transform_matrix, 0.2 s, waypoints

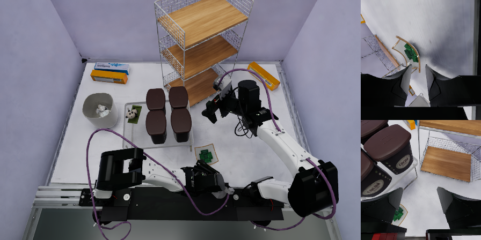R 328 -122 209, 59 69 -42, 76 -65 0, 91. L 131 -88 34, 57 -39 -72, -61 39 -69, 32. Camera -156 -10 940, 49 2 -87, 0 -100 -2
right matrix: 0.277 0.761 0.586 0.328 0.319 -0.649 0.691 -0.122 0.906 -0.004 -0.423 0.209; gripper: 0.091
left matrix: -0.550 -0.606 0.574 0.131 -0.835 0.388 -0.390 -0.088 0.014 -0.694 -0.720 0.034; gripper: 0.032

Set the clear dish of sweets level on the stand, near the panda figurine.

right matrix: 0.277 0.761 0.586 0.328 0.319 -0.648 0.691 -0.122 0.906 -0.004 -0.422 0.209
left matrix: -0.551 -0.613 0.567 0.131 -0.834 0.387 -0.393 -0.088 0.021 -0.689 -0.724 0.032
